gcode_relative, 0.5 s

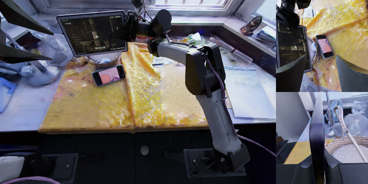R 481 70 227, -9 97 21, 95 15 -28, 10. L 276 191 353, 19 -84 -51, -90 7 -44, 59. Camera 49 -12 549, 45 -3 -89, -3 -100 2

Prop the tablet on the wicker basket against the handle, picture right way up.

T1 G91 G1 X2.9 Y0.3 Z-17.9 A-0.3 B3.1 C0.0 S0.0
T2 G91 G1 X0.0 Y0.0 Z0.0 A0.1 B-0.1 C0.0 S60.3
